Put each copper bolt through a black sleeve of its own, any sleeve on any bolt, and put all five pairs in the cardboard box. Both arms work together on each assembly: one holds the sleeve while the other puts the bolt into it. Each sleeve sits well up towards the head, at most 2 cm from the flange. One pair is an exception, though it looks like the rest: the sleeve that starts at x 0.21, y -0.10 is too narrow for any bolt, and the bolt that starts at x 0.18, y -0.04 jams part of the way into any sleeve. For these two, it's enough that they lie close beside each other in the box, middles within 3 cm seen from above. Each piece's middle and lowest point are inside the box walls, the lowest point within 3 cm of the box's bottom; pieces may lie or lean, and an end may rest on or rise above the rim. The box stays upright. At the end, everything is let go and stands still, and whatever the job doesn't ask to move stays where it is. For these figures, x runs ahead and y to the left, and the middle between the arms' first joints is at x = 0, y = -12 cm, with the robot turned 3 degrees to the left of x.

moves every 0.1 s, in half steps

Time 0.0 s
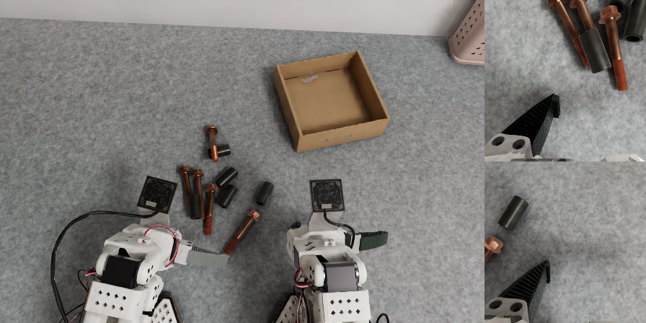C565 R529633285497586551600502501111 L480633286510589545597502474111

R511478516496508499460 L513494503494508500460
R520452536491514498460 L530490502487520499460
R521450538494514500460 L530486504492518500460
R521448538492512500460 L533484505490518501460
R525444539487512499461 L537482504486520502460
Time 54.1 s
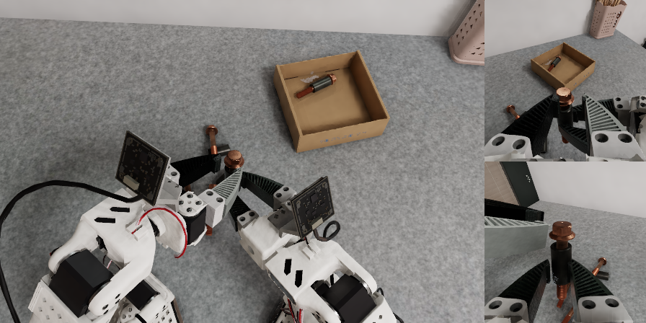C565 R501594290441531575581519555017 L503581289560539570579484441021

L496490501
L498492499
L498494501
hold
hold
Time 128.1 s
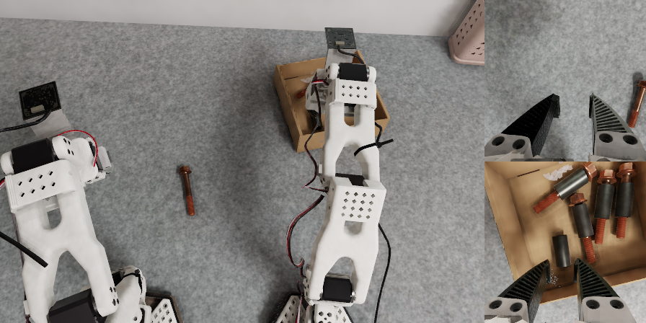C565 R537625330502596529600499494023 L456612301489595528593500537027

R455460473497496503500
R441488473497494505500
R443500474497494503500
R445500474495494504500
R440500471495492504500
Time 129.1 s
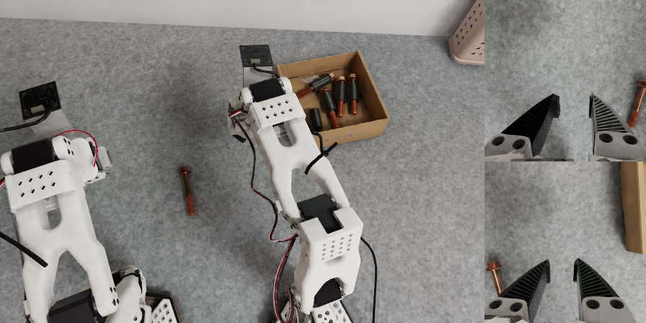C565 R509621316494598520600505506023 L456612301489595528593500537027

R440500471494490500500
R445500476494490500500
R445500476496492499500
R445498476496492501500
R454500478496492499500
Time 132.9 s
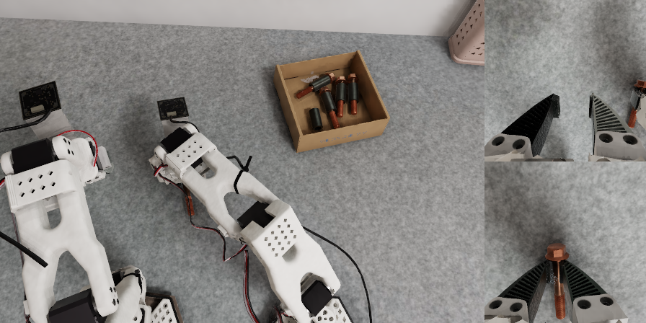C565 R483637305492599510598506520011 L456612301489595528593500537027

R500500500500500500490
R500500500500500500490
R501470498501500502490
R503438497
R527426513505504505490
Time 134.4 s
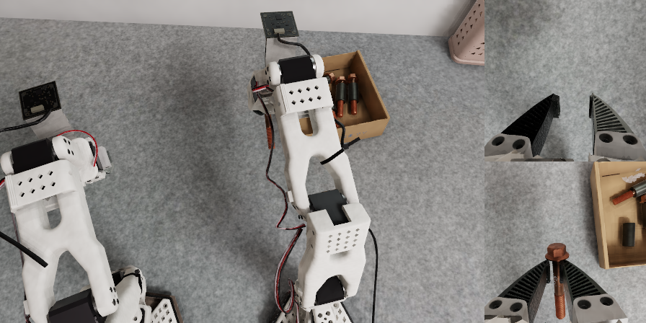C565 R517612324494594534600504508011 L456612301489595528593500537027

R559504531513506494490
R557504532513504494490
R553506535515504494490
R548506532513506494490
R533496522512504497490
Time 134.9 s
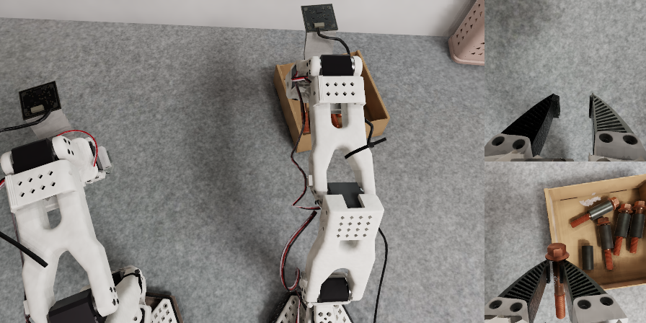C565 R529615331499591542600499506011 L456612301489595528593500537027

R519504517508502498490
R511514516
R510516514
R508510512
R507506510
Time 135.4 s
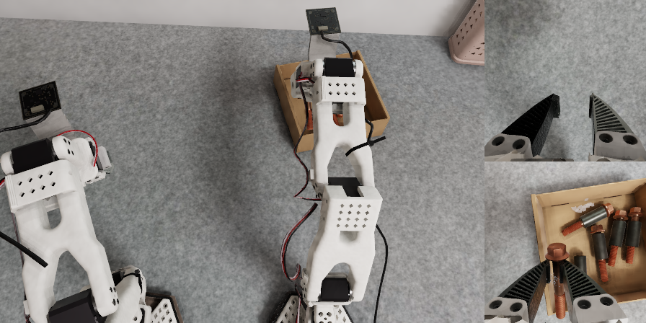C565 R532619335500589545600497505011 L456612301489595528593500537027

R508506508502500499490
R508506508
R508504508
R507502510502502499490
R506498507
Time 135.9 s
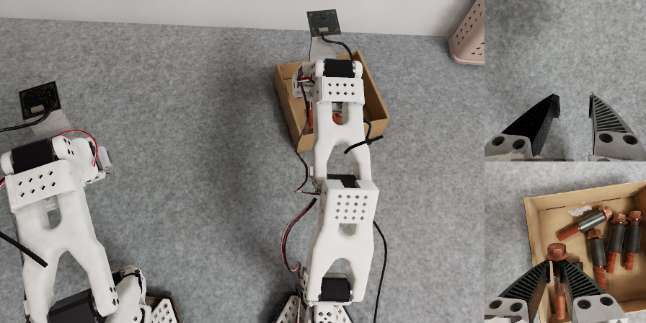C565 R533622337501590544600497505011 L456612301489595528593500537027

R503494503
R502494501
R502492501
R502496499
R502492501
R502494501
R502496499
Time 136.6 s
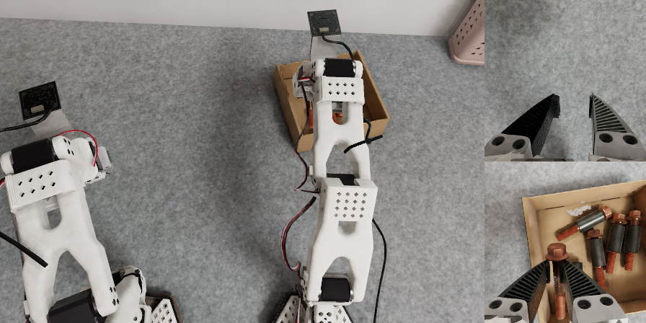C565 R533622337501590544600497504011 L456612301489595528593500537027

hold
R501496502
hold
hold
hold
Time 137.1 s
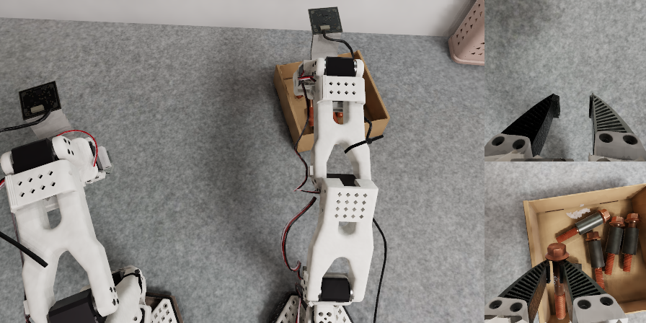C565 R533621337501589546600496504011 L456612301489595528593500537027

hold
R501518498496500499490
R501528496494500500490
R501530496494500500490
R501524498494500500490
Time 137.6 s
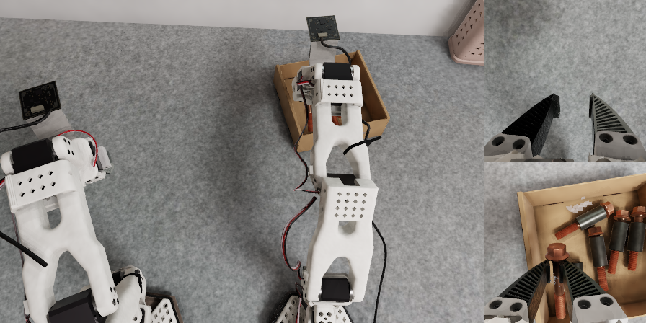C565 R533625337501590543600497504011 L456612301489595528593500537027

R502518499
R499516498
R500512500498500501490
R500512500
R500514500498498501490
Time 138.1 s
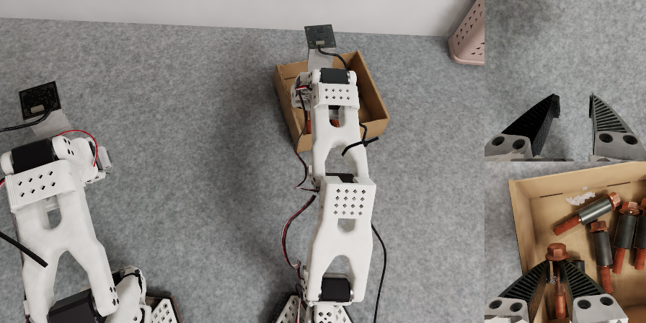C565 R534629336501592540600497504011 L456612301489595528593500537027

R500514500
R500508500
R500504500
hold
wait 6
R500500500500500500514
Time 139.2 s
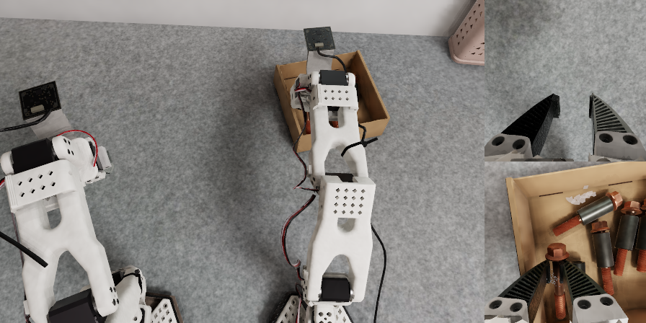C565 R534630336501592540600497505011 L456612301489595528593500537027

R498500501500500500510
R501500502500500500507
hold
hold
hold
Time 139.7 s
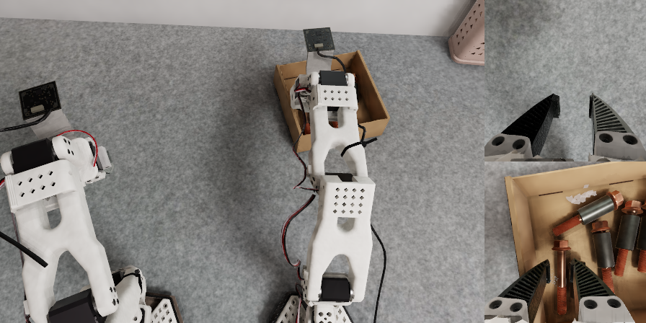C565 R534631336501592539600497505020 L456612301489595528593500537027

R493474498502498499500
R486448496504496499500
R479436471502496501500
R476438444501496502500
R468462432494494502500
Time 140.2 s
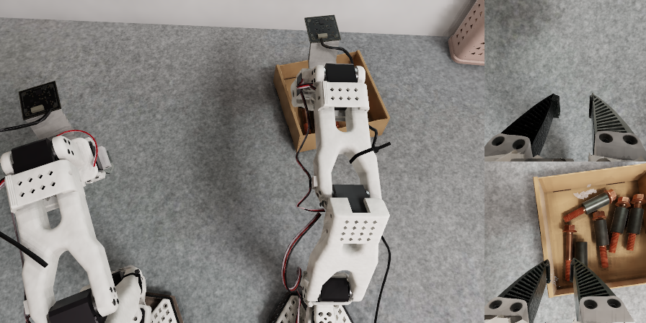C565 R531618329500592540600497508020 L456612301489595528593500537027

R469478434492494502500
R470480436492494502500
R481486462
R481492462496494501500
R474490443494492502500
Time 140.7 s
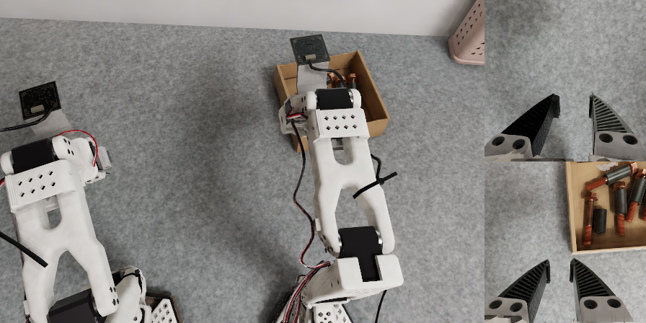C565 R526614317497593537599498513020 L456612301489595528593500537027

R471488440497492503500
R481496462496494501500
R483498469496494501500
R485498467498492501500
R485498469498492501500
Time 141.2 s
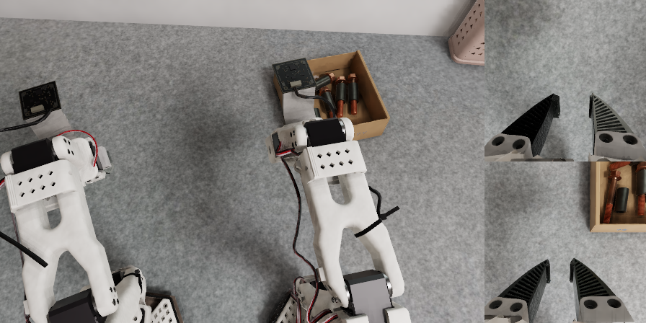C565 R520612306494594534598499521020 L456612301489595528593500537027

R486500473498494501500
R488498479498496501500
R491500482498498501500
R491500484498498501500
R491500484498496501500
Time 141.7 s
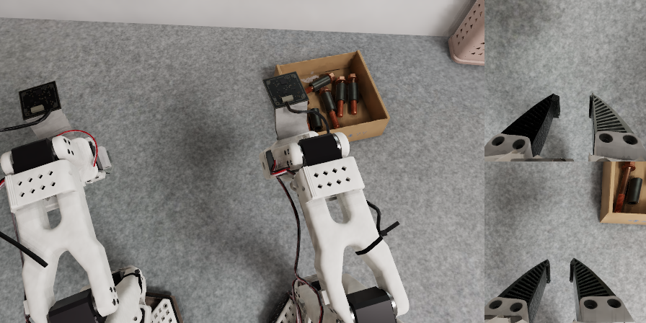C565 R518612301492594533597499526020 L456612301489595528593500537027

R493498483
R494498485498498501500
R495500491
R496500495
R497500497
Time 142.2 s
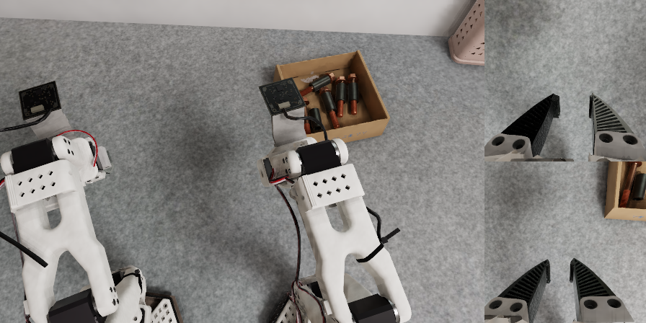C565 R517612299491594532596500527020 L456612301489595528593500537027

R497500497
R497500497
hold
hold
hold
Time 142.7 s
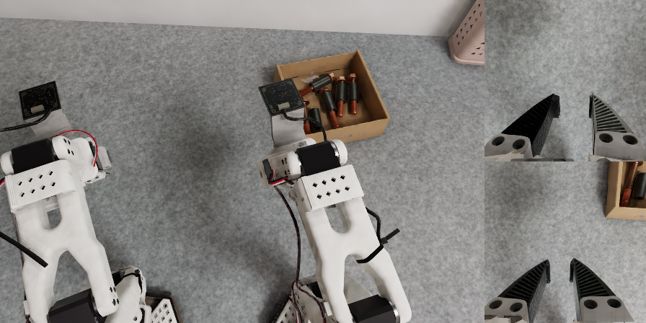C565 R517612299491594532596500527020 L456612301489595528593500537027

hold
hold
hold
hold
hold
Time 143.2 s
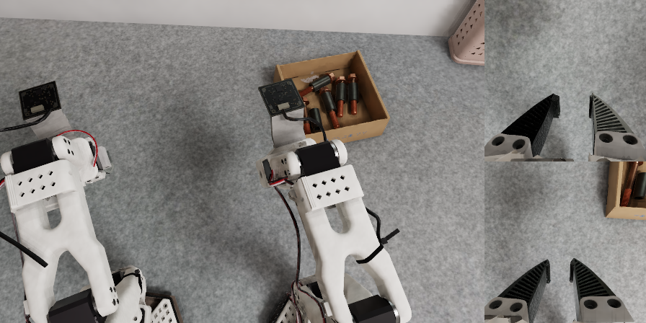C565 R517612299491594532596500527020 L456612301489595528593500537027

hold
hold
hold
hold
hold
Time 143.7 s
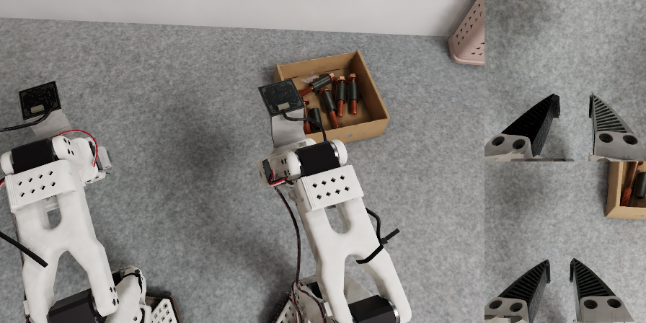C565 R517612299491594532596500527020 L456612301489595528593500537027

hold
hold
hold
hold
hold
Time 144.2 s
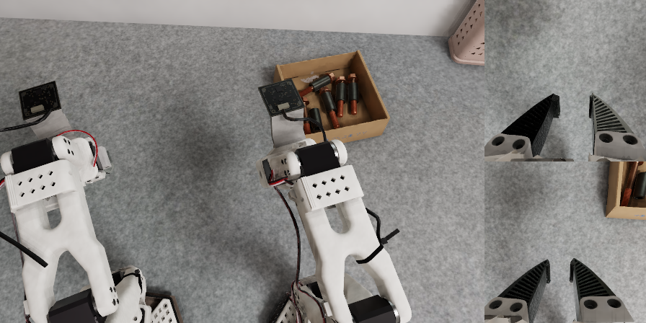C565 R517612299491594532596500527020 L456612301489595528593500537027

done
